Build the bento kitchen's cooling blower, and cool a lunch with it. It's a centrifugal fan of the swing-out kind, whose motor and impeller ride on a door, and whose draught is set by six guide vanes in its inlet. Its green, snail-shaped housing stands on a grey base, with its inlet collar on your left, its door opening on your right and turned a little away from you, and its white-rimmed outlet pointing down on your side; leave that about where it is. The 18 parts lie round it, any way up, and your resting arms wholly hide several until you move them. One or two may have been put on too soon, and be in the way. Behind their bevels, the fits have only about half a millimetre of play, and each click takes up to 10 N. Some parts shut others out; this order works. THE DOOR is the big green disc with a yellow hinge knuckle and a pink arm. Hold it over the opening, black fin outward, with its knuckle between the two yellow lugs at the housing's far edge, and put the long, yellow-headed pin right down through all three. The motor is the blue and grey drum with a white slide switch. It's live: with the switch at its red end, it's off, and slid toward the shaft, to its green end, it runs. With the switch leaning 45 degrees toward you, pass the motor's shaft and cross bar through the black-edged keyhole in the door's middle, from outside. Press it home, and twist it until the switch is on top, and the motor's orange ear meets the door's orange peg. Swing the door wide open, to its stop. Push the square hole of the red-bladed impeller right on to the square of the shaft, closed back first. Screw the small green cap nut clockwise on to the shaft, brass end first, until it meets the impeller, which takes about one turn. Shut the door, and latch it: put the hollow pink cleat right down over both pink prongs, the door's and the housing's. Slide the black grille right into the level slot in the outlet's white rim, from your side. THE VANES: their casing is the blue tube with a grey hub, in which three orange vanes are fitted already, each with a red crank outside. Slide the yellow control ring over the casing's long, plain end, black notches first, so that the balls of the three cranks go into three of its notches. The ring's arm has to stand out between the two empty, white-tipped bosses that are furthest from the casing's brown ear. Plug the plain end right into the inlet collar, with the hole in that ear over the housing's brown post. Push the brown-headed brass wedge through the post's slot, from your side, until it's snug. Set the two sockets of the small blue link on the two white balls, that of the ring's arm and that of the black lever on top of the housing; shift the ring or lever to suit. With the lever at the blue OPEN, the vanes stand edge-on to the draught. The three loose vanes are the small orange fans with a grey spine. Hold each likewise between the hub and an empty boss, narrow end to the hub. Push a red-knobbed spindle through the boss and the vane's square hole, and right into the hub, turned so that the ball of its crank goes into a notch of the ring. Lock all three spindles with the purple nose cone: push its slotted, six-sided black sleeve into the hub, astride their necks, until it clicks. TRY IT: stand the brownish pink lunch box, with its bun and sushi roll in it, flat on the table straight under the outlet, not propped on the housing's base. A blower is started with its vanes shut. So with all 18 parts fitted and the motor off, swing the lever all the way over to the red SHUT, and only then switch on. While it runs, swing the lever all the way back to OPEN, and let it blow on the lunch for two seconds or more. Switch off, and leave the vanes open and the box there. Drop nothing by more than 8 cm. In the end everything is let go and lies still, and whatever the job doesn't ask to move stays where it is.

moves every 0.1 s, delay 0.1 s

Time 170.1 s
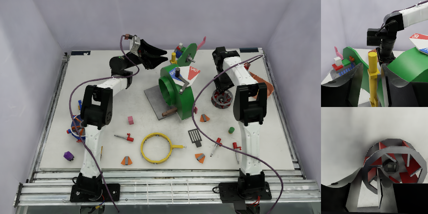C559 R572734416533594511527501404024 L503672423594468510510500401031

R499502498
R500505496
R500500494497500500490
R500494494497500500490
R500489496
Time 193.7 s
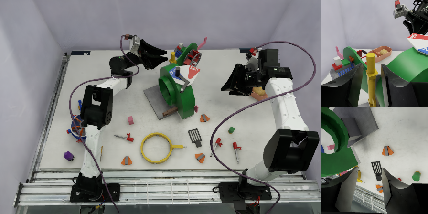C559 R564691387456576547585553494041 L503672423594468510510500401031

R515534466481486481500
R514531467482485481500
R514530468482485480500
R514529469483485480500
R516530470484486479500
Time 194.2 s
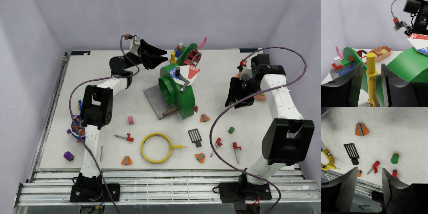C559 R571705378469592523595532499041 L503672423594468510510500401031

R518532470484486478500
R517535470485488479500
R515534471487490480500
R513529476490492483500
R510517485494495488500
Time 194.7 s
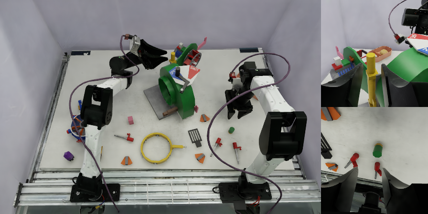C559 R575717370488599506599511510041 L503672423594468510510500401031

R507514491496497491500
R504513491497498494500
R501514489496498495500
R500513488496498496500
R499511490496498497500
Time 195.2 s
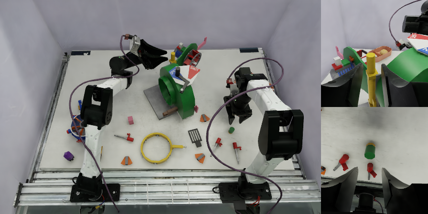C559 R577722367496600503599503513041 L503672423594468510510500401031

R499511490496499497500
R499510490496499498500
R499510490496499498500
R499507491496499498500
R499505492497499498500
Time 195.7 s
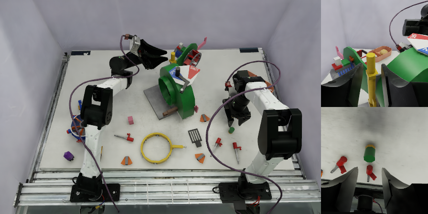C559 R577726366497600502599503513041 L503672423594468510510500401031

R499503492497499498500
R499502492497499498500
R499501492497499498500
R499501492497499498500
R499501492497500498500
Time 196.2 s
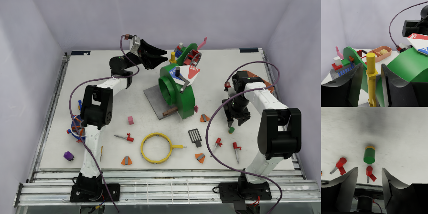C559 R577726366498600502599502514041 L503672423594468510510500401031

R500501493497500499500
R501500495
R501499496
R500499496
R500499497
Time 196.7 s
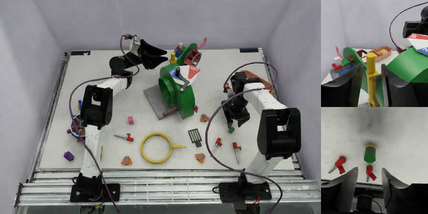C559 R577727365499600500599501515041 L503672423594468510510500401031

hold
hold
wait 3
R499506503502500500500
R499512505
R499518505
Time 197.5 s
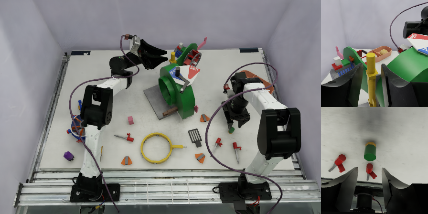C559 R577727364499600498599501515041 L503672423594468510510500401031

R499520507503501500500
R499516507504501500500
R499513508504501500500
R499511509504500500500
R499512508504500500500
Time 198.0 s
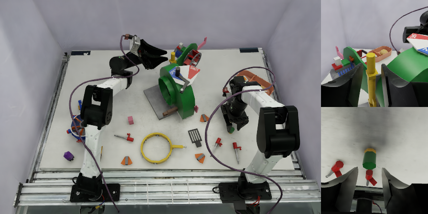C559 R577732363499600498599501515041 L503672423594468510510500401031

R499512506
R499512504502500500500
R499511504
R499510504
R499507503
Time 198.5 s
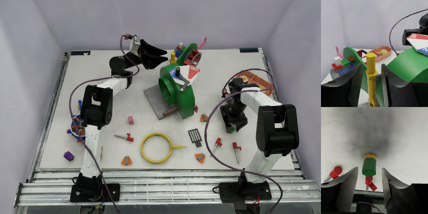C559 R577736363499600498599501515041 L503672423594468510510500401031

R500505505
R500503506
R500503505
R499503505
R500503504
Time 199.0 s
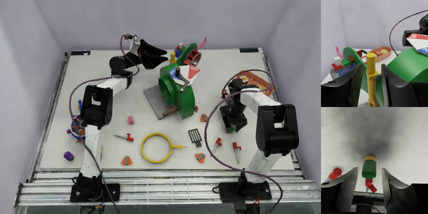C559 R577736363499600499599501515041 L503672423594468510510500401031

R500502503
hold
hold
hold
hold
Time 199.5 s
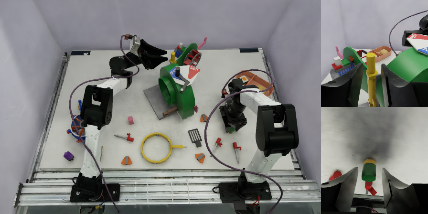C559 R577737365499600500599501515041 L503672423594468510510500401031

R500500499499500499460
R500500499499500499460
R500500499499500500473
R500499499499500500479
R500499499499500500479
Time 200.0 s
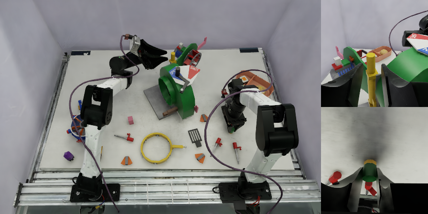C559 R577737365500600500599500515022 L503672423594468510510500401031

R500499499499500500479
R500499498
R500499497
R500493496498500500490
R500488496
R500483497
R500478500500500500490
R499479504
R499481506
R499484505
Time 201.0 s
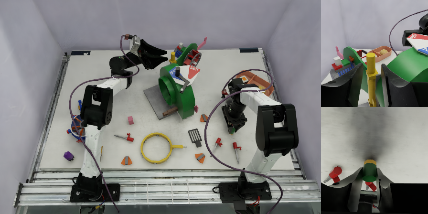C559 R577736363500600497599501515022 L503672423594468510510500401031

R500484505
R500485506503500500490
R500485507504500500490
R500486506504500500490
R500491503
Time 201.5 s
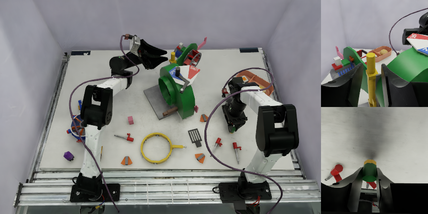C559 R577733364500600498599500515022 L503672423594468510510500401031

R500496500
hold
hold
R500502501
R500502501
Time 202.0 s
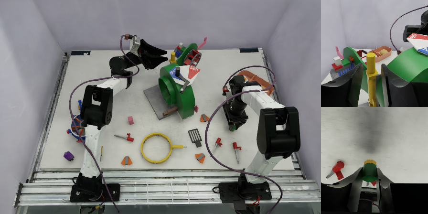C559 R577731364500600500599500515022 L503672423594468510510500401031

R500502501
R500502501
R500502501
R500502501
R500502501
R500502500
R500502500
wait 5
R494497515507499504490
R489493529513498508490
R488492531514498508490
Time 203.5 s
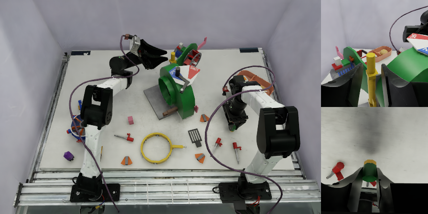C559 R577731365500600501599500515022 L503672423594468510510500401031

R487475534518495510490
R486460533521492510490
R487440532525488512490
R488426530529486513490
R490424527529486514490
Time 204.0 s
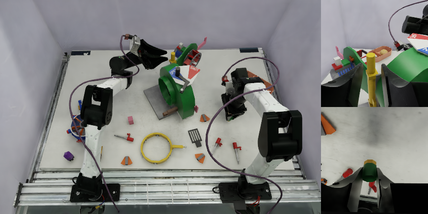C559 R573722376490597520598506520022 L503672423594468510510500401031

R492430523526486515490
R492446526523487517490
R491458531522487518490
R491473539522488520490
R491479549524489520490
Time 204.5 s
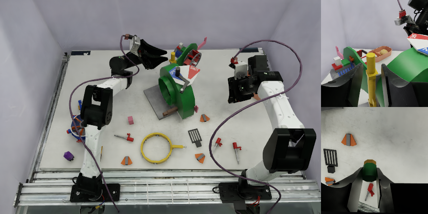C559 R572702385471585544594515532022 L503672423594468510510500401031

R491484547522490517490
R492488541519491514490
R492487534518492511490
R494492539519492512490
R496499545520493514490
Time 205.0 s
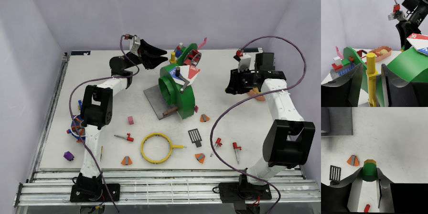C559 R570700398456571555588524540022 L503672423594468510510500401031

R497507547519493515490
R495513546521493516490
R492512545523492516490
R492504535521492513490
R489498535523491512490
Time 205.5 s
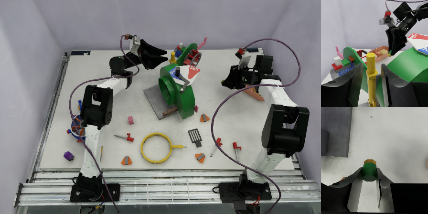C559 R569708413444554562582530548022 L503672423594468510510500401031

R487494533525490511490
R481491531529489510490
R477491527530488510490
R470481520532487508490
R464470517534487507490
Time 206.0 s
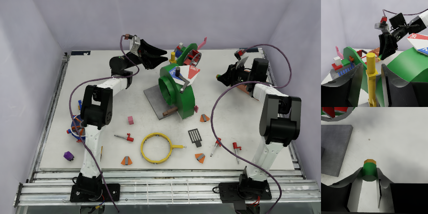C559 R566712425435533568576527559022 L503672423594468510510500401031

R458459512535486505490
R455454508534487504490
R461459505528490503490
R468467503522493503490
R476476502516495502490
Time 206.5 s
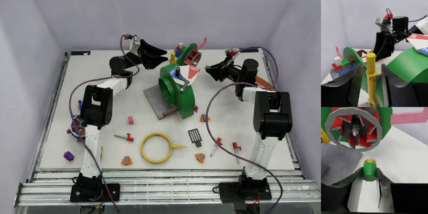C559 R550702430425507566566510574022 L503672423594468510510500401031

R482482502512496501490
R489485502509498501490
R492486504508499500490
R492487506507499500490
R492488508507499500490
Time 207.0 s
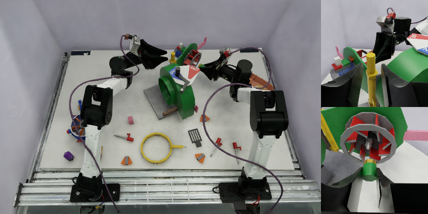C559 R544700430422502562562506578022 L503672423594468510510500401031

R492489508506499500490
R491490507505499500490
R492490506505500500490
R495490505505500500490
R498492504504500500490
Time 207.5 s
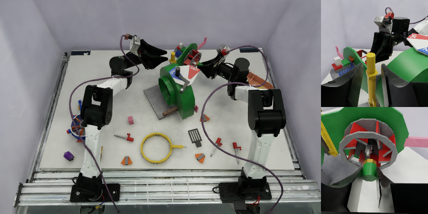C559 R541699432421501562562505579022 L503672423594468510510500401031

R500493503504500500490
R500492503504500500490
R499492502504500500490
R499492502504500500490
R500492502504500500490
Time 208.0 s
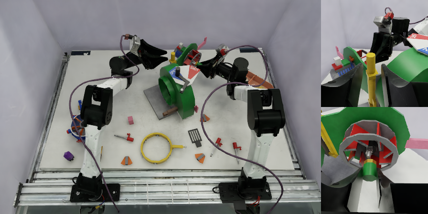C559 R540699433421500561561504579022 L503672423594468510510500401031

R500493501504500500490
R500495501503500500490
R500497500
hold
hold
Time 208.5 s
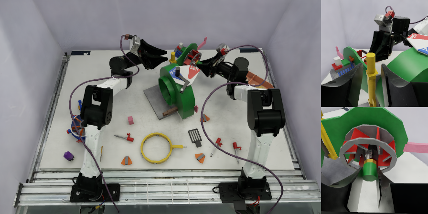C559 R540697433421498561561502579022 L503672423594468510510500401031

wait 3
R498501500
R496501500
R495502501
R495502501498501500490
R494502502
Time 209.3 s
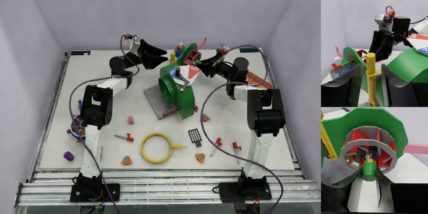C559 R540697433421498561561502579022 L503672423594468510510500401031

R495502504
R496502505
R497503506
R497504506
R497504506
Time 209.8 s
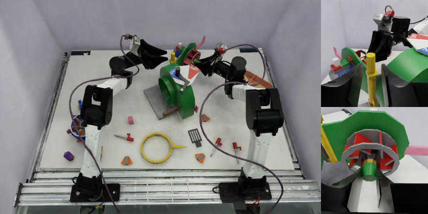C559 R538697435421497562562501579022 L503672423594468510510500401031

R498504505
R499504503
R499503502
R499503501
R500503501
R499503501
R499503501
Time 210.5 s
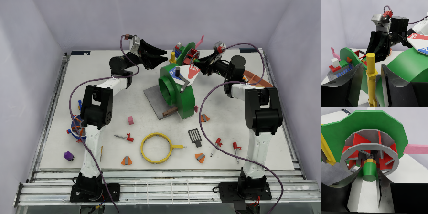C559 R537697436421498562562502579022 L503672423594468510510500401031

R499503501
R500503500
R499502500
hold
hold
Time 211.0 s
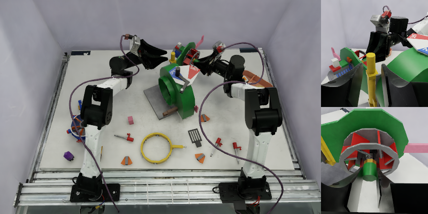C559 R537697436422499562562503578022 L503672423594468510510500401031

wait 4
R499500500
R498500501
R497500502
R497500502
R498500501
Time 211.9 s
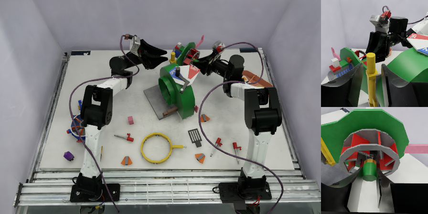C559 R537698436422499562562503578022 L503672423594468510510500401031

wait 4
R498500500
R498499499
R498499499
R497499500
R496499500
R496499500
R497499500
R497499500
R497499500
R497499500
R497500500
R497499500
R497499500
R498500500
R499501500
R498500499
R498500499
R498499499
R497499498
R497499499
R496499500
R496499500
R496499500
R496499500
R496499500
R496499500
R496499500
R496499500
R496499500
R498500501
R500501501
R500501502
R500502502
R501502503
R501503503
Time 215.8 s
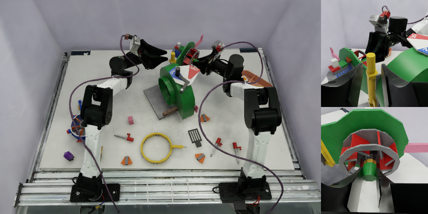C559 R536697437422499562562503578022 L503672423594468510510500401031

R500502503
R498502503
R499502503
R499502503
R499502503
R499502503
R499502503
R499502503
R499502503
R499502503
R499501501
R498500500
R498500499
R498500499
R497499498
R497499497
R496499499
R496499500
R496499500
R496499500
R496499500
R496499500
R496499500
R496499500
R496499500
R496499500
R498500500
R500501501
R500502502
R500502503
R501503503
R501503504
R500503504
R499503504
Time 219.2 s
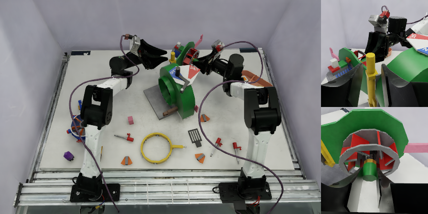C559 R536697437421499562562503579022 L503672423594468510510500401031

R502501499500500500490
R504500495
R504500494500499500490
R507500492
R509500490501498500490
R511500488
R511500487501497500490
R507500490
R505500493
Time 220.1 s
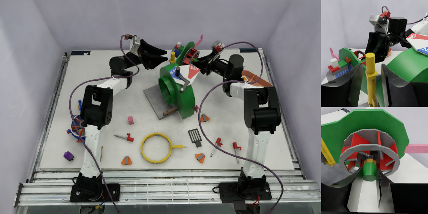C559 R536697437421499561561502579022 L503672423594468510510500401031

R504500495
R505500496
R505500496
R506500496
R506500496
R506500496
R505500496
R505500496
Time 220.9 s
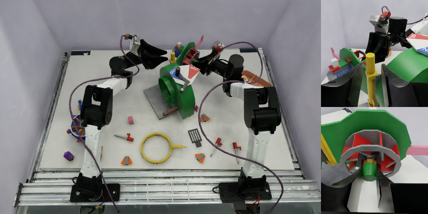C559 R536698436420499560560502580022 L503672423594468510510500401031

R505500497
R504500497
R504500498
R503500499
R502500499
